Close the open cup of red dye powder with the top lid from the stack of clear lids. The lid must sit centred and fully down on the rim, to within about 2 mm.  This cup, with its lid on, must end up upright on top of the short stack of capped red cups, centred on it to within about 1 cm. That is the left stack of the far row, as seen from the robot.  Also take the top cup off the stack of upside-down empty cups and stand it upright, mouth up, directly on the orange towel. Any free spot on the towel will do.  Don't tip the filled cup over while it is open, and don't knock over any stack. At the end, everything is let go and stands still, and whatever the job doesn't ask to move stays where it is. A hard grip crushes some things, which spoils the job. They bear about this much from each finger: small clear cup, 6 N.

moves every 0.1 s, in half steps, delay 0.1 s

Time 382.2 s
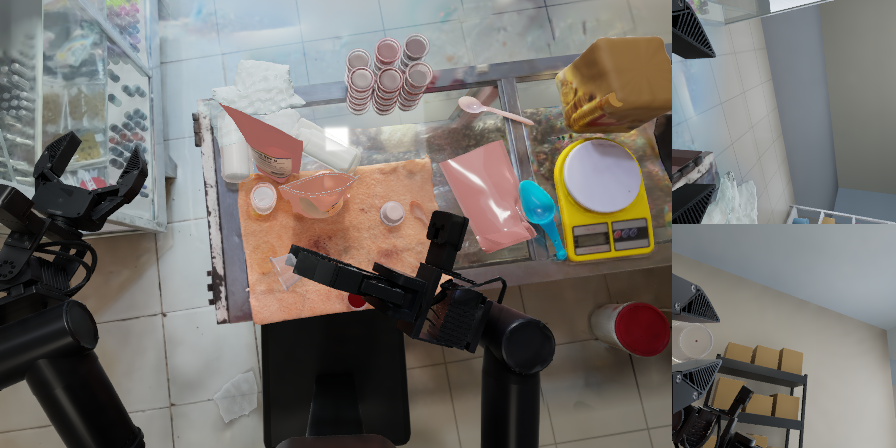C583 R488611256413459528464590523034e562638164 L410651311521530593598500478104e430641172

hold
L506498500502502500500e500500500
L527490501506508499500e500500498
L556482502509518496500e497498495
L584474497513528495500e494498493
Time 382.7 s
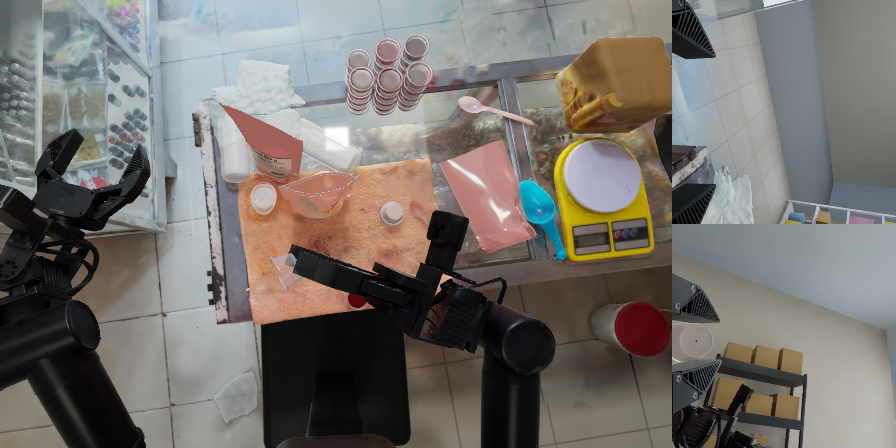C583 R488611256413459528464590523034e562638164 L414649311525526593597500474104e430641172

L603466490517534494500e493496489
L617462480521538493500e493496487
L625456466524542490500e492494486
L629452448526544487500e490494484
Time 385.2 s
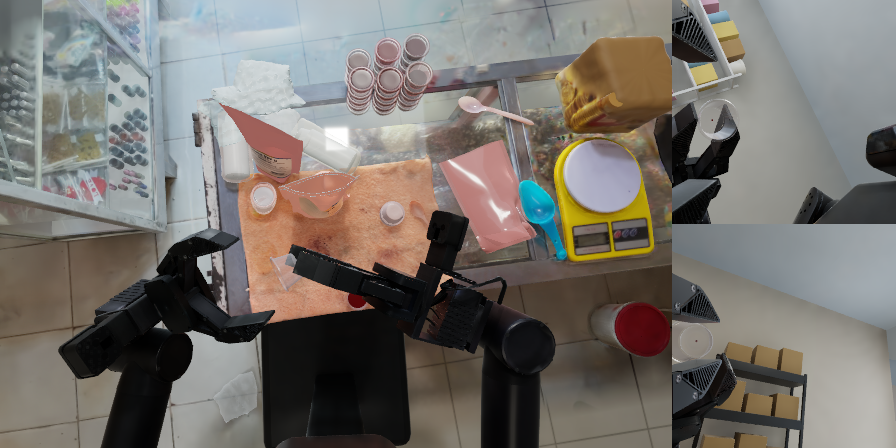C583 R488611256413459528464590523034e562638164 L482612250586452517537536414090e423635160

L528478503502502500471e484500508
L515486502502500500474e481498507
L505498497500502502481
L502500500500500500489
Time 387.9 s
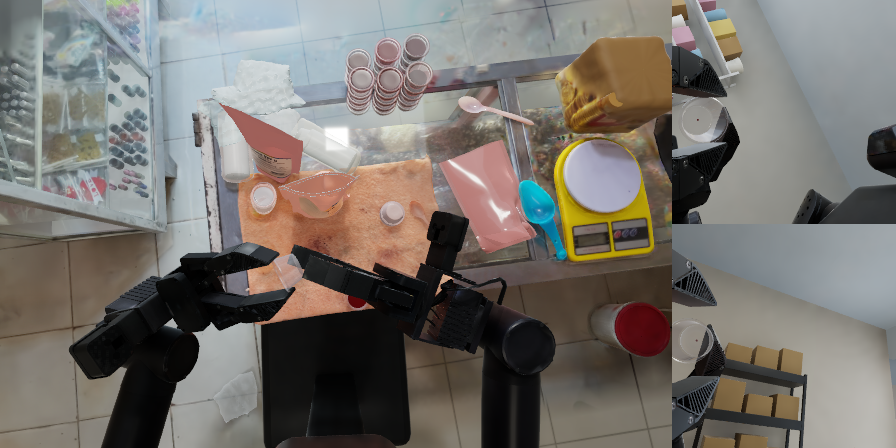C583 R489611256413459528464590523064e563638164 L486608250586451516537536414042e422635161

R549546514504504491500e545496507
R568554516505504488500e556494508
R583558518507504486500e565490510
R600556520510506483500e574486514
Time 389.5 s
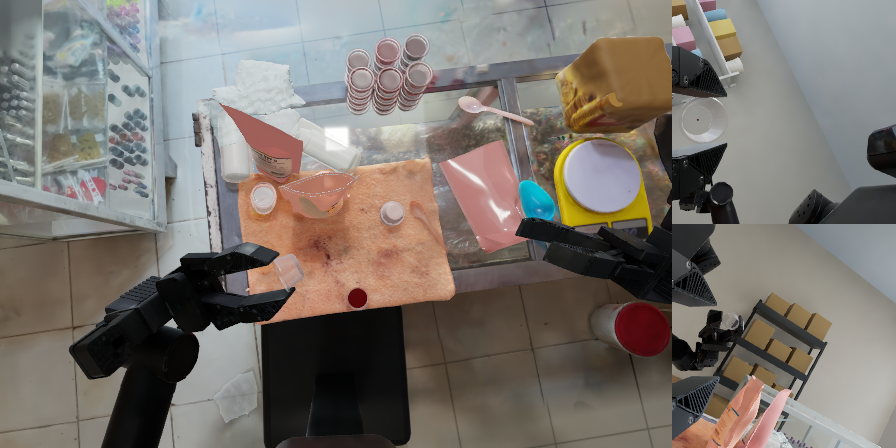C583 R566622262403484516495584553064e611617177 L486608250586451516537536414042e422635161

R513492503e505494503
R504498501
hold
hold
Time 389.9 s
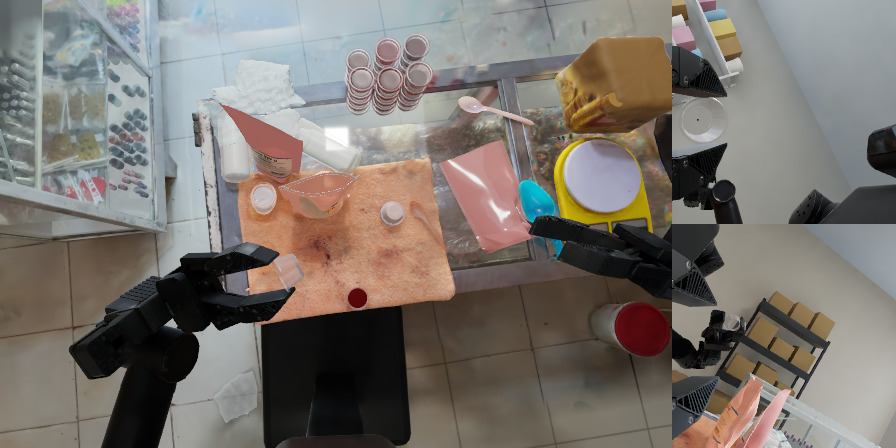C583 R568621263402485516496584554064e612616178 L486608250586451516537536414042e421635161

hold
L506504499499504504500e495500503
L525518492497512513500e484500510
L545538482497522528500e473498522
L558560475496532540500e461498533
L556580469495536551500e449494544
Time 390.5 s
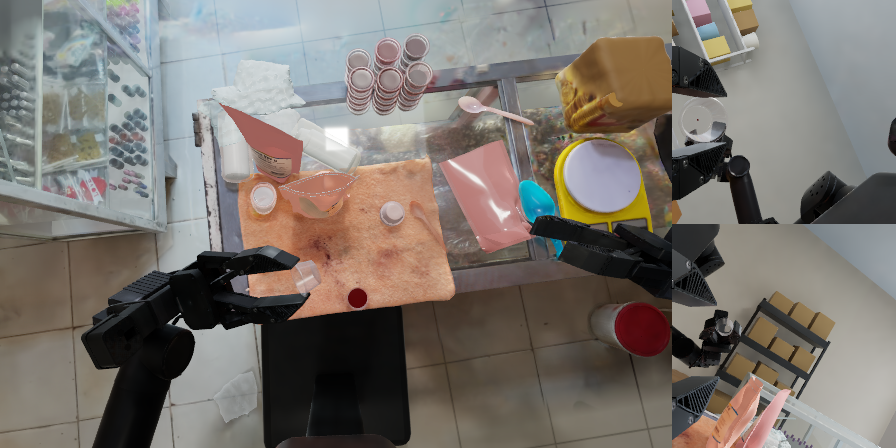C583 R568621263402485516496584554064e612616178 L494617247595469505517537409042e416635165

L545602466493536562500e442490548
L522618465493536568500e437484553
L494624470494530572500e436478556
L464626482494524574500e437474553
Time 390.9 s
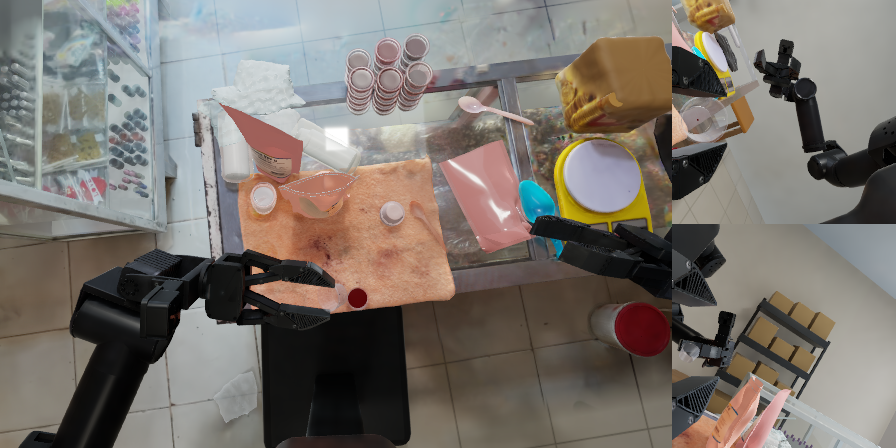C583 R568621263402485516496584554064e612616178 L500639241598510484481531407042e406633173

L440616493494518572500e441470552
L425598507494510566500e447468549
L419578515497506559500e453468543
L422558518498502550500e461470535
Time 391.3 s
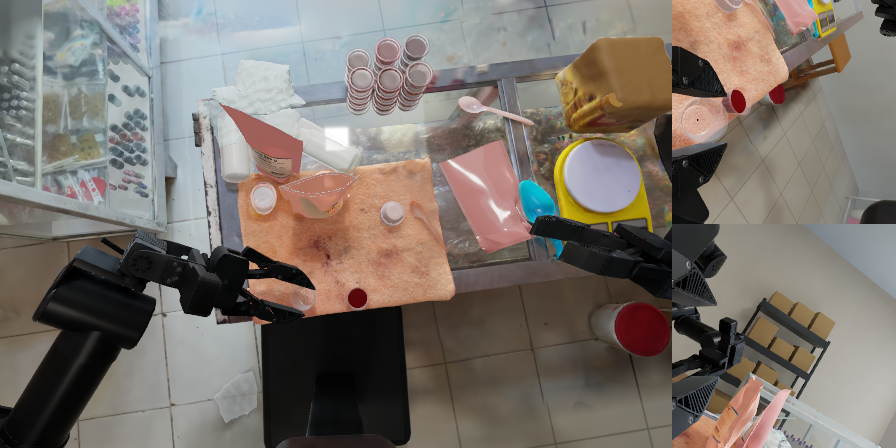C583 R568621263402485516496584554064e612616178 L487663240579554472461509408042e395627182

L438536516501500537500e471476524
L461518510501500520500e483484513
L485506504502500508500e491492506
L496502501
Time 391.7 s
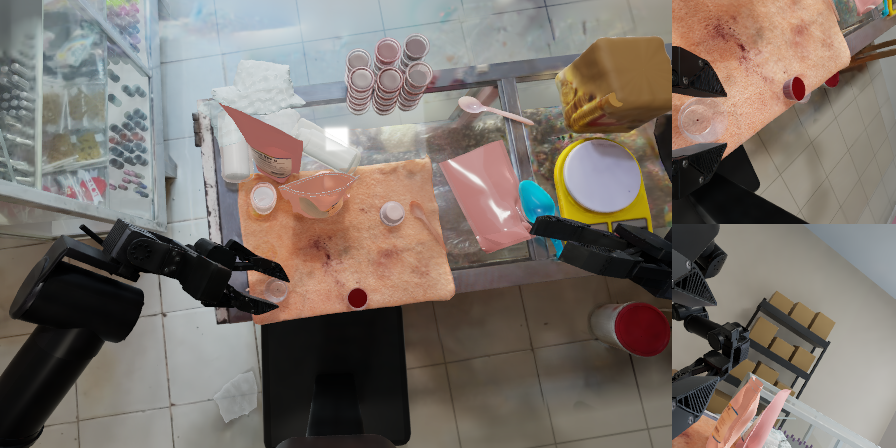C583 R568621263402485516496584554064e612616178 L477670243565570472460500408042e390623187

hold
hold
hold
L500510500
L500520500
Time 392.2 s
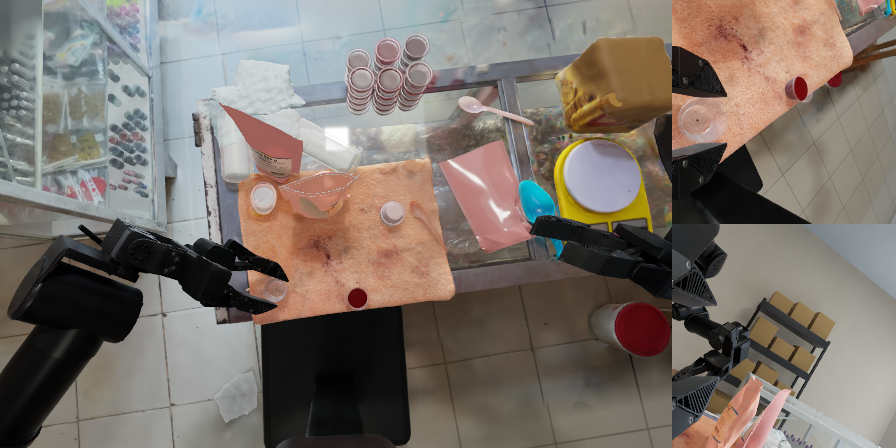C583 R568621263402485516496584554064e612616178 L476670243565571472460501408042e390623187

L500522500
L502520500
L502512500498500499515
L500504500498500499515e495496505
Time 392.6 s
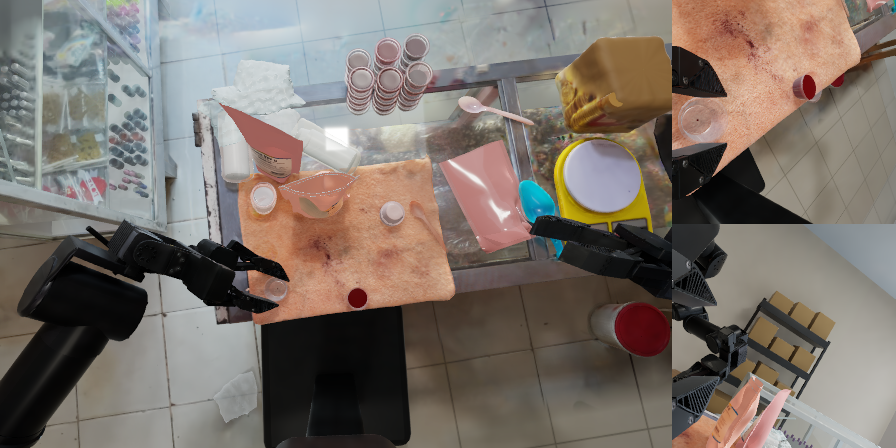C583 R568621263402485516496584554064e612616178 L476674243565571472460500408044e390623187

L500500502500500500511e493494506
hold
hold
hold
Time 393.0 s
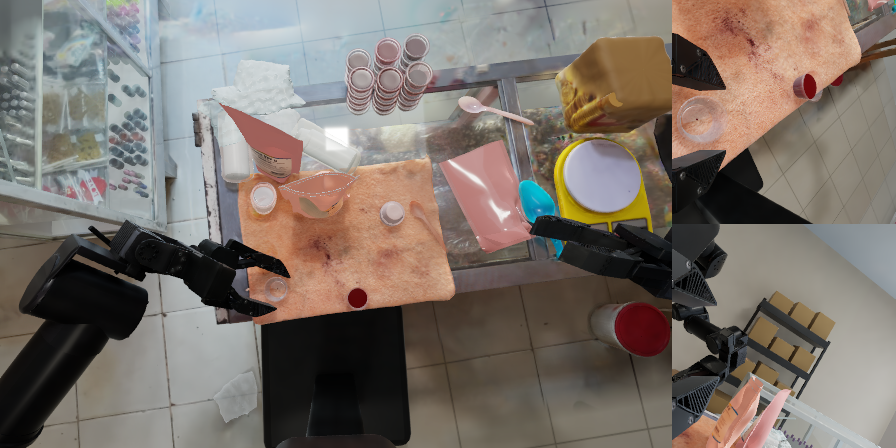C583 R568621263402485516496584554064e612616178 L476675243565571471460499408056e390622187

hold
L500480500
L500462500
L500442500
L498430500
L499436502
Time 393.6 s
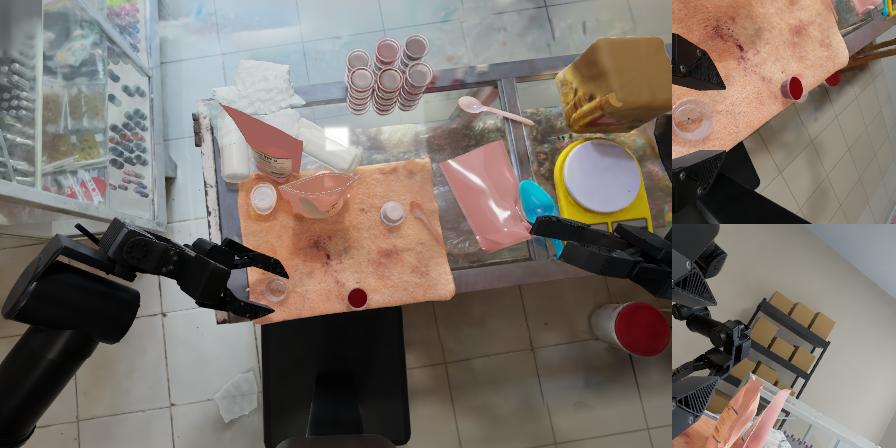C583 R568621263402485516496584554064e612616178 L477664242565570471460499408056e388620188

L499450502e478476518
L500474502e481480513
L497494503
hold
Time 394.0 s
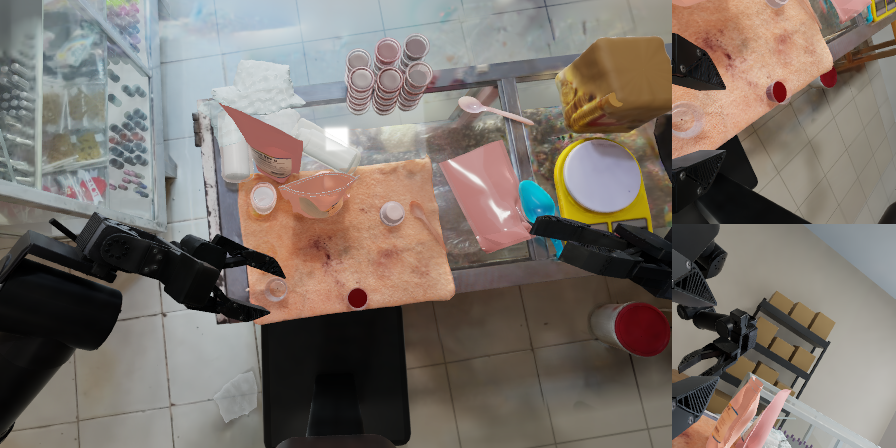C583 R568621263402485516496584554064e612616178 L477657243565571472460500408056e386618190

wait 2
L499500513500490500500e505504495
L497502538498474499500e512516484
L496502540496470499500e518520481
L497502519496484499500e510512489
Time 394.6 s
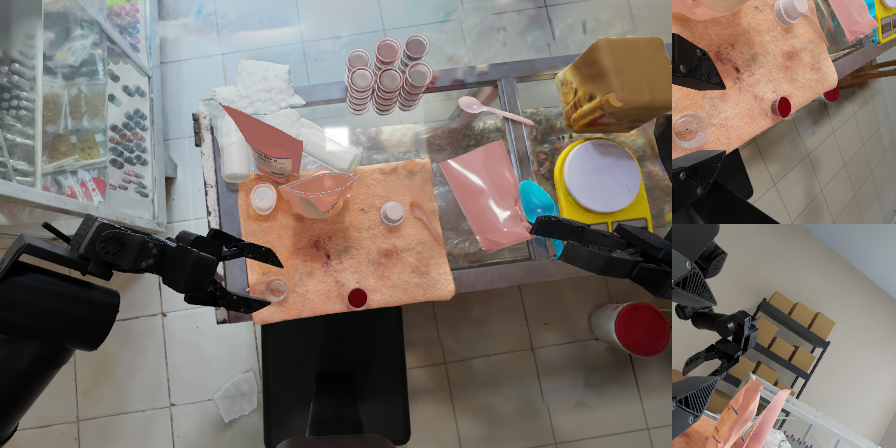C583 R568621263402485516496584554064e612616178 L476658249568571480474498404056e387619189

hold
hold
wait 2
L501502506500496500500e503504497
L506506525502486501500e514514498
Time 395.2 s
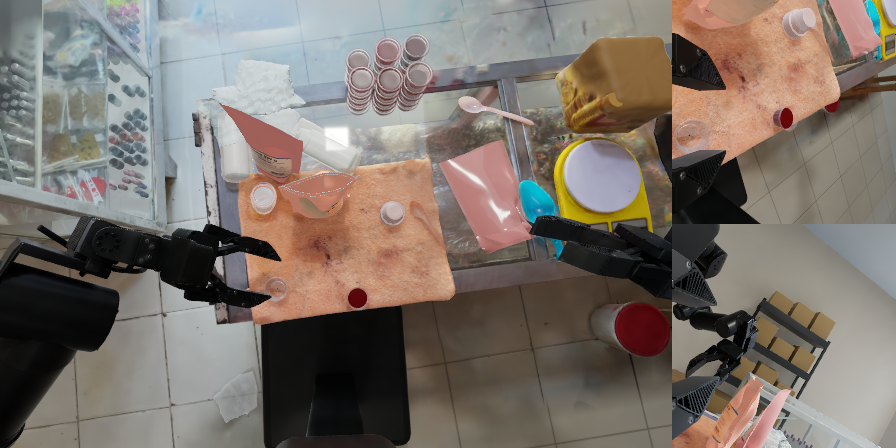C583 R568621263402485516496584554064e612616178 L476658250569570481476498403056e389621188

L510510553505472503500e529528499
L513510573504462501500e543540499
L510506588504454501500e556548502
L506502596504446499500e565550504
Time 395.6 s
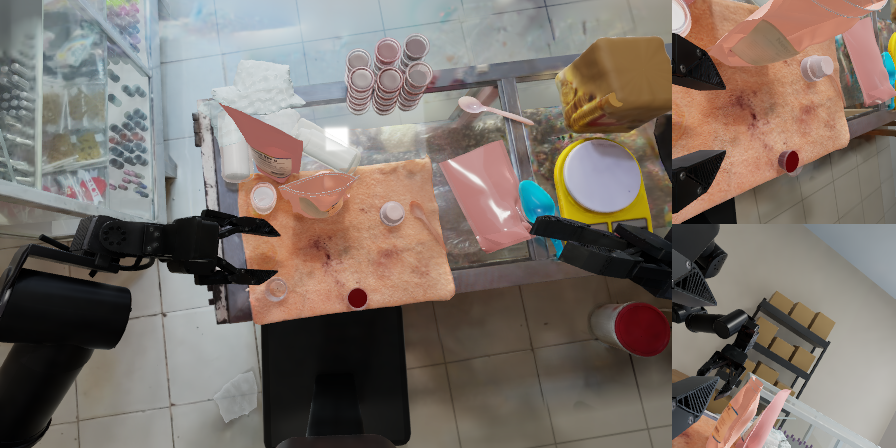C583 R568621263402485516496584554064e612616178 L476661264568573503504500400056e396628188

L500494595505444497500e569548505
L491492587503444497500e572544506
L486490576501446496500e570538507
L486488559500454494500e562530507
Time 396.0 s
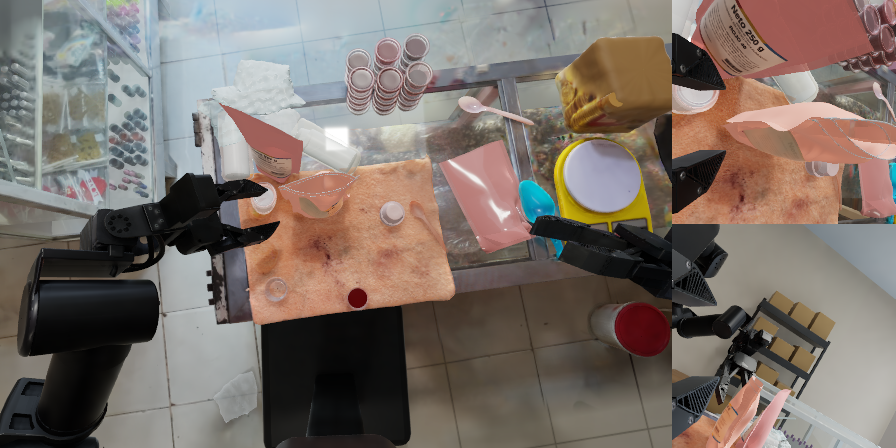C583 R568621263402485516496584554064e612616178 L473662281562573529540502409056e408635188

L488490542500466494500e547520506
L494492524500480494500e530512505
L498494509500492498500e513506503
L500496502
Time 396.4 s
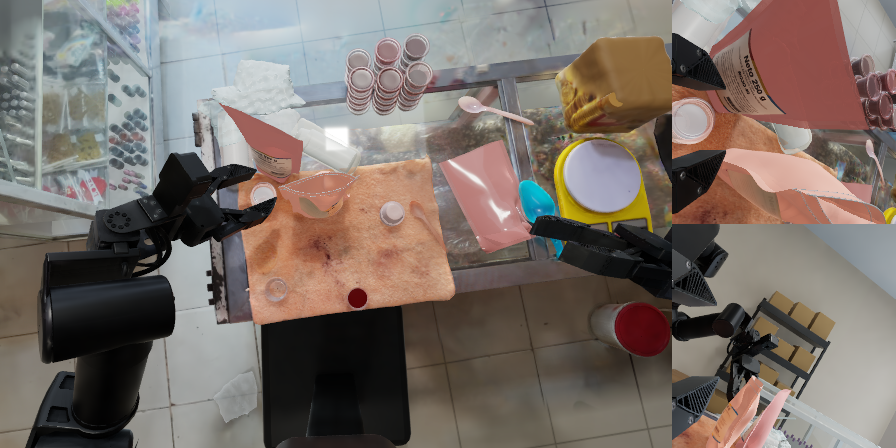C583 R568621263402485516496584554064e612616178 L470661288557571542559500419056e416639189

L504496501
hold
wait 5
L500514500
L502530500
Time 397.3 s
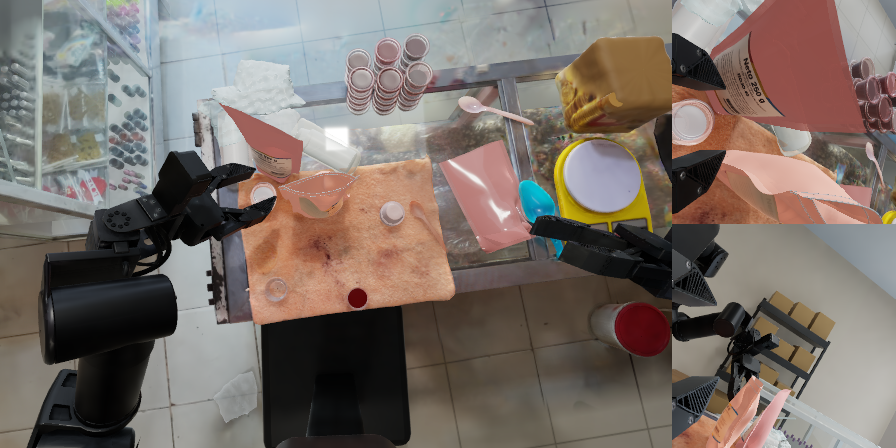C583 R568621263402485516496584554064e612616178 L471660289557571542559500419056e417640189

L499540496
L499540496
L497532497
L499526496
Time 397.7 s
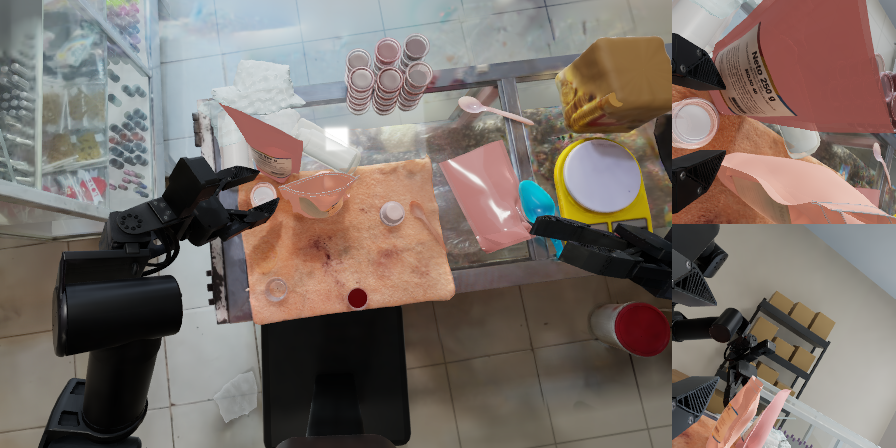C583 R568621263402485516496584554064e612616178 L471666289557571542559501419056e419640186

L500516498500500500487
L500508498500500498487
L498504499500498500490
L498504499
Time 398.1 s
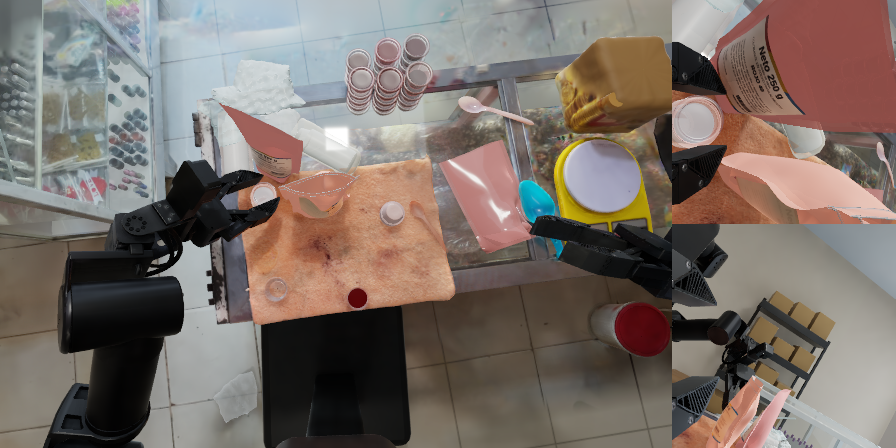C583 R568621263402485516496584554064e612616178 L471668289557570542559501419046e420640184

L497504497
L499504496
L500484492498502500506
L500462485
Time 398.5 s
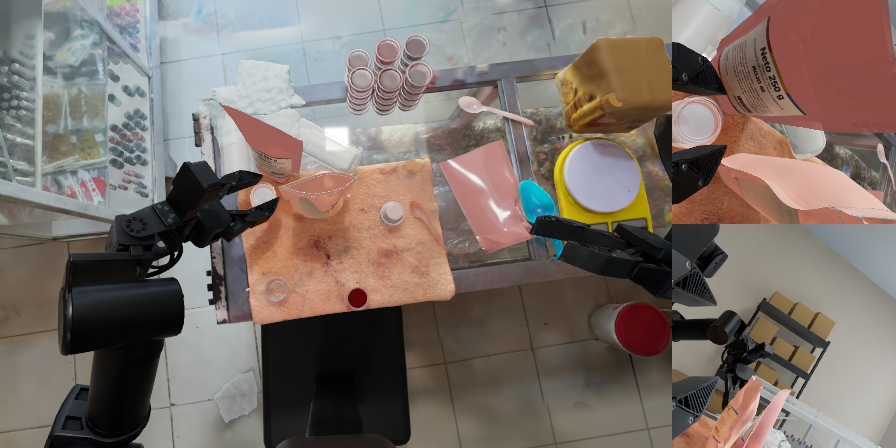C583 R568621263402485516496584554064e612616178 L471668288557571541559499420046e419640183

L500444461502510500500
L502440435504516499500
L498456436500512502500
L499466447500510502500
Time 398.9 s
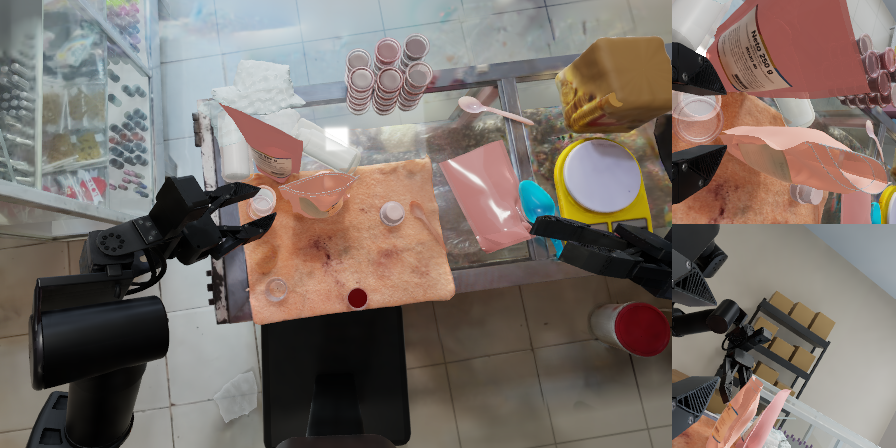C583 R568621263402485516496584554064e612616178 L472657277560571537553499415046e414638182

L499480473500506502500
L498496490
hold
hold
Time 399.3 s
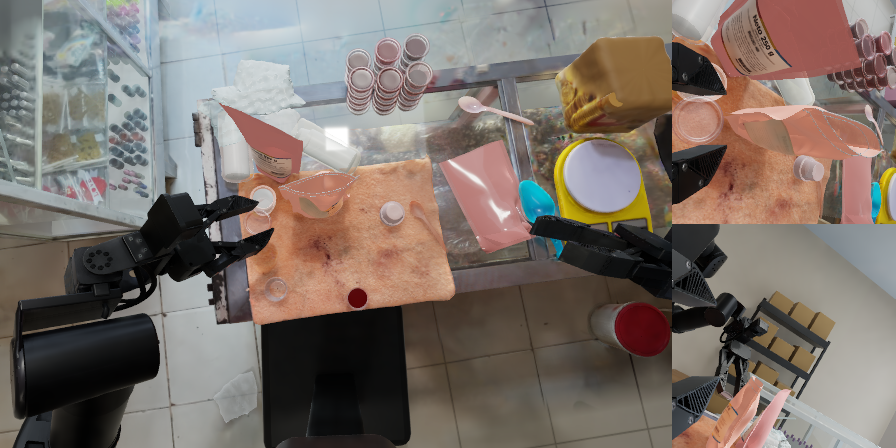C583 R568621263402485516496584554064e612616178 L471655274561571535551500414046e412637180

hold
L511506493500502500500e506502492
L539526474500508500500e518506481
L581548444496518501500e534508464
L612560415494524501500e546510455
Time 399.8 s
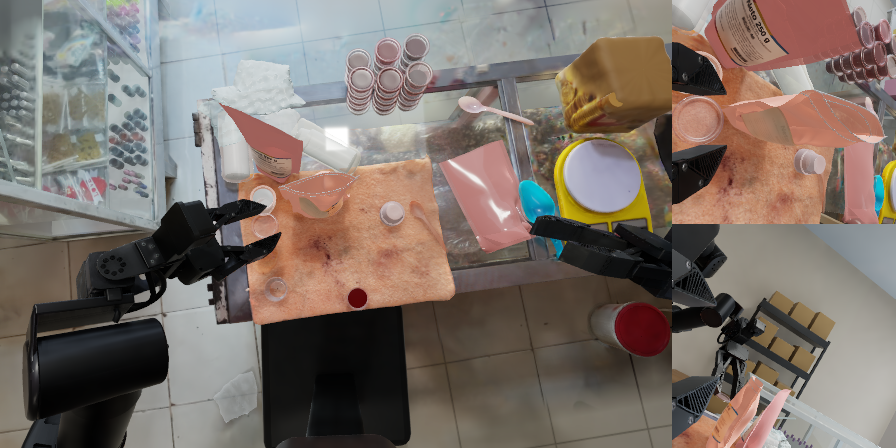C583 R568621263402485516496584554064e612616178 L478660269561572532546501411046e415637176

L638552394496530499500e554506445
L641540383497530497500e555502440
L635522385497530495500e551498443
L609508402499524494500e542496454
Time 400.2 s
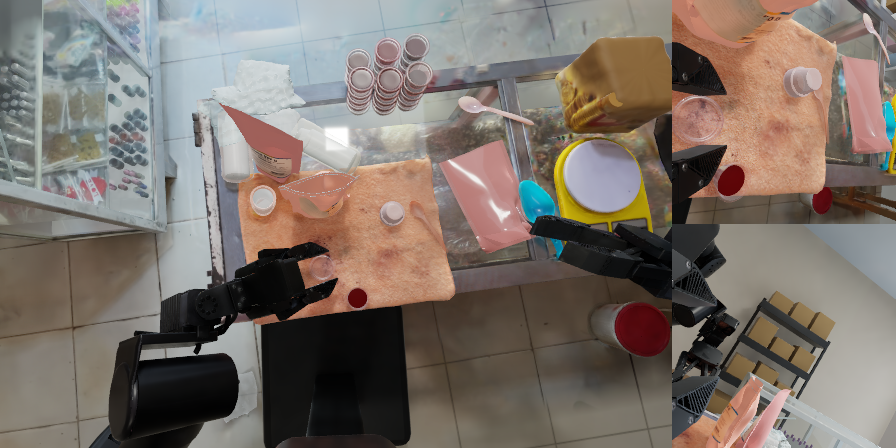C583 R568621263402485516496584554064e612616178 L502668251566572520529501404046e423638168

L572498436500514494500e525494469
L530500472500506498500e511496485
L506500492
hold
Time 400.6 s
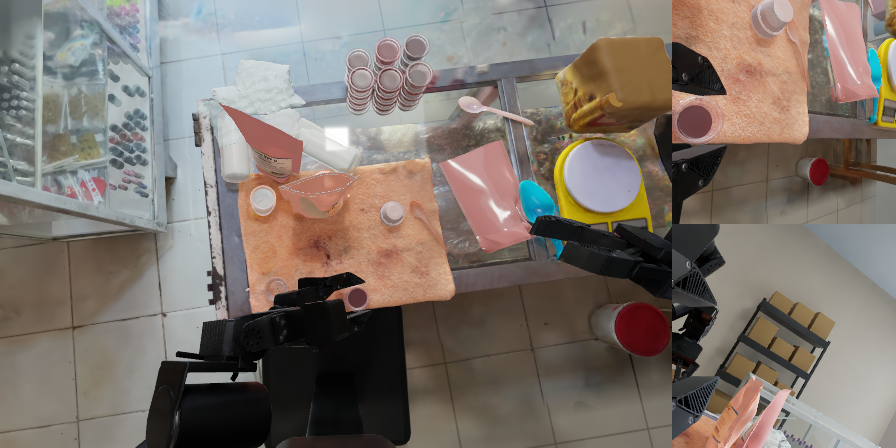C583 R568621263402485516496584554064e612616178 L514668240569571514520500402046e428638162

hold
hold
L502510500
L503522497
L501524498
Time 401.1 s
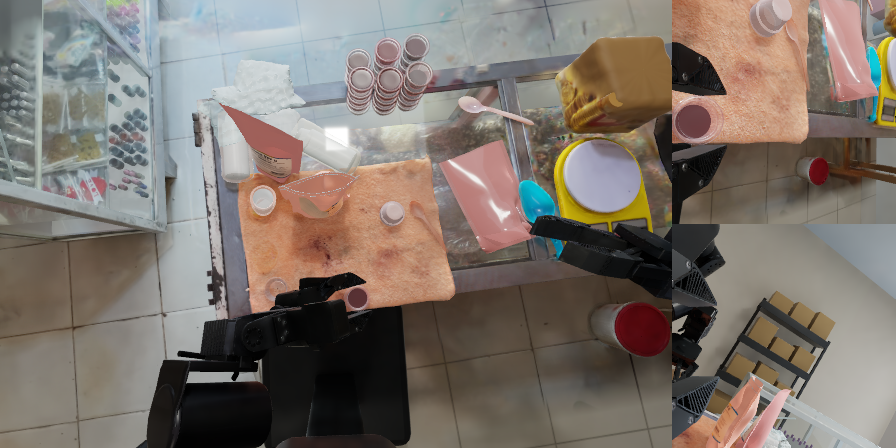C583 R568621263402485516496584554064e612616178 L514669240569571514519501402046e428638162

L500518498
L498512500e485498506
L498512499e483498506
L496514501
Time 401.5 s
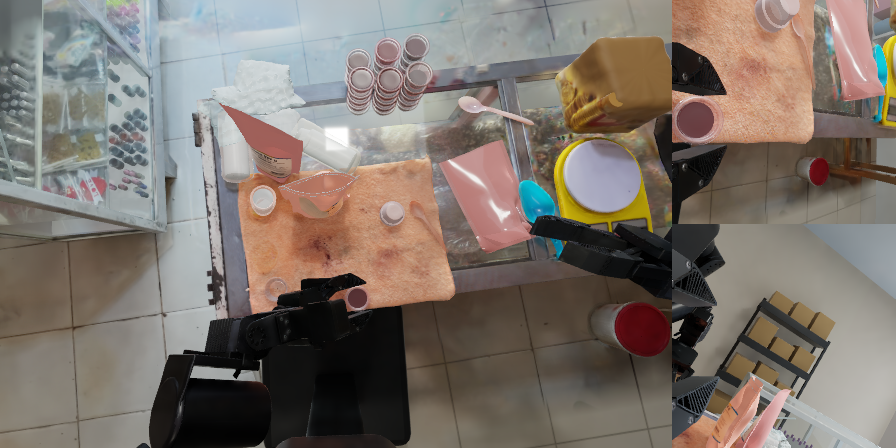C583 R568621263402485516496584554064e612616178 L514672240570570514520500402046e427637161

L498514500
L496512501
L496508499
L496498499
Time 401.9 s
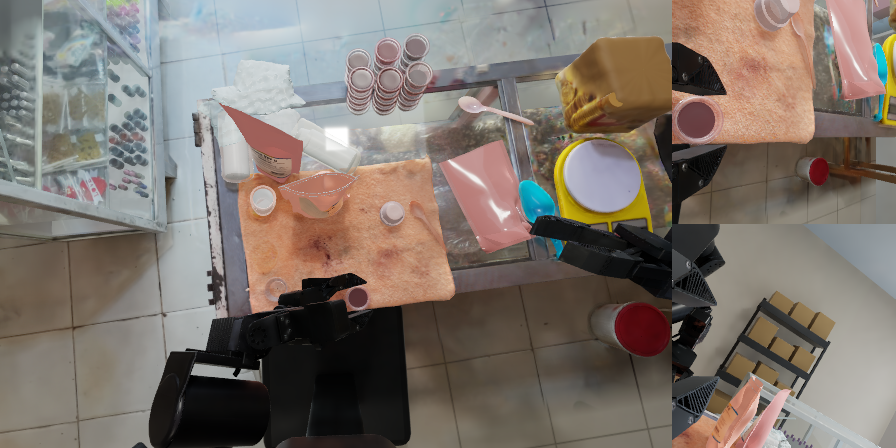C583 R568621263402485516496584554064e612616178 L515673240570570514519501402046e426637161

L496488499
L498482500e490504519
L500476502e491506521
L501482504
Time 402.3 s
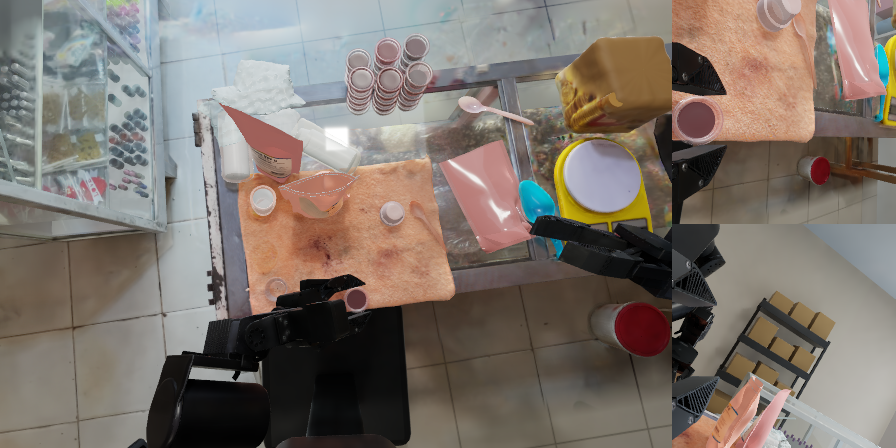C583 R568621263402485516496584554064e612616178 L514671240569571514520499402046e425637163

L501492504
hold
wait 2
L502498501e500502502
L507496504501500498500e500502508
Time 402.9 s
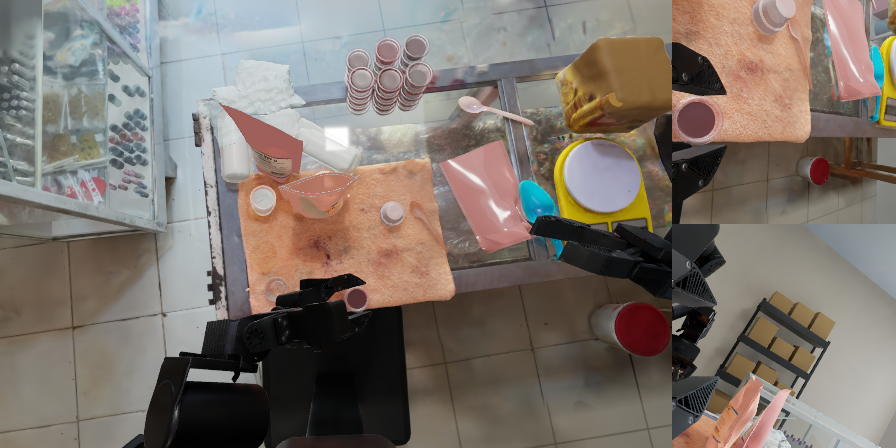C583 R568621263402485516496584554064e612616178 L514669240569571514520500402046e425638165

L517492510503502495500e498506517
L524488514505504495500e497508528
L530486519504506493500e497510538
L537482522506508490500e495512545
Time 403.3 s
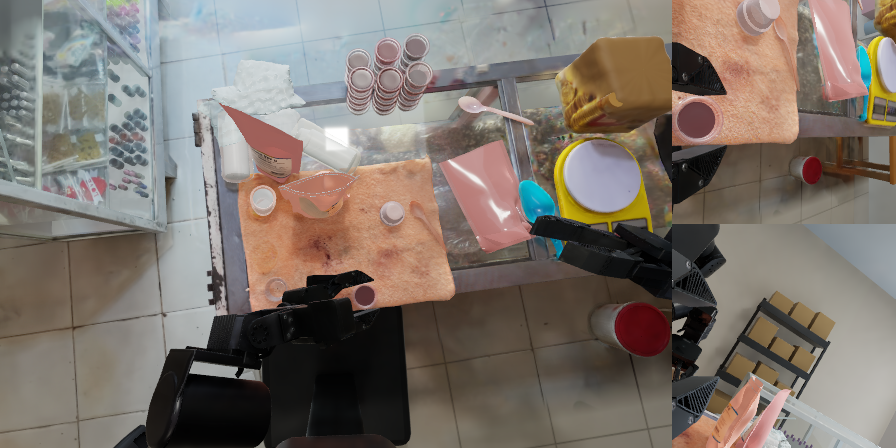C583 R568621263402485516496584554064e612616178 L518667242572568514518501402046e424639168

L540480527508506490500e493510553
L544478526508508490500e493510560
L544476526508510492500e493508568
L545472530508510492500e492506574
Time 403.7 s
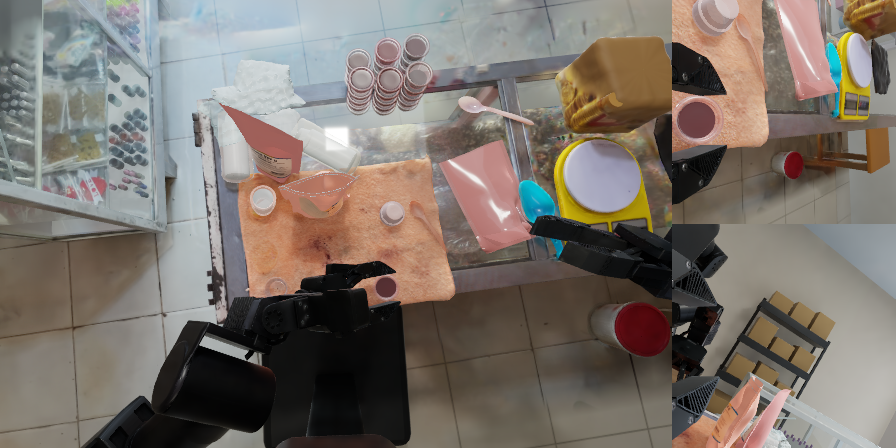C583 R568621263402485516496584554064e612616178 L527663245579561512512503401046e423641178

L546470527508510490500e489502579
L544472528506508490500e488496584
L540474527507508494500e488492588
L534474528505510497500e488486590
